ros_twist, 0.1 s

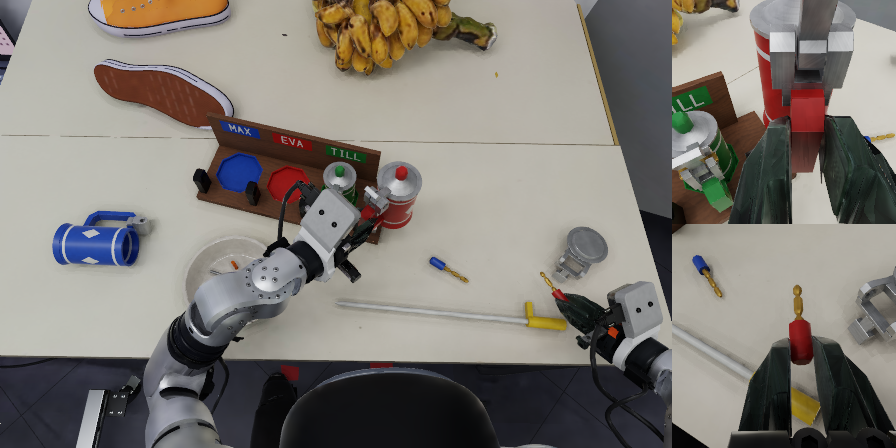R 203 -312 63, 74 38 -55, 37 -92 -13, 12. L 311 -24 155, 61 -72 -34, -76 -65 1, 14. Camera 79 30 678, 39 -2 -92, -5 -100 0

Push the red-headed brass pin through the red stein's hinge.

right_twist: {linear: {x: 0.051, y: 0.113, z: 0.052}, angular: {x: 0.13, y: 0.17, z: 0.24}}
right_gripper: {position: 0.000}
left_twist: {linear: {x: 0.058, y: -0.066, z: -0.077}, angular: {x: -0.02, y: 0.01, z: 0.22}}
left_gripper: {position: 0.000}
